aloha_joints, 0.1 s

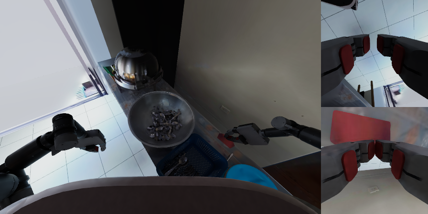R joints -72 45 -133 57 83 -39 31, 459 -546 13, 32 27 -91, 67 62 42, 14. L joints -101 -67 142 -121 -17 111 109, 330 416 111, 7 11 -99, -21 97 9, 23. Torso joints 208. Base. Head 0 50. Camera 78 0 872, 63 0 -77, 0 -100 0
[-1.763, -1.161, 2.484, -2.106, -0.301, 1.931, 1.894, 0.22, -1.251, 0.778, -2.327, 1.001, 1.441, -0.677, 0.536, 0.13, 0.208, 0.000, 0.000, 0.000, 0.000, 0.878]

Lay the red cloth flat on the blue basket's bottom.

[-1.763, -1.161, 2.484, -2.106, -0.301, 1.931, 1.895, 0.30, -1.238, 0.792, -2.317, 0.974, 1.445, -0.689, 0.515, 0.14, 0.208, 0.000, 0.000, 0.000, 0.000, 0.878]
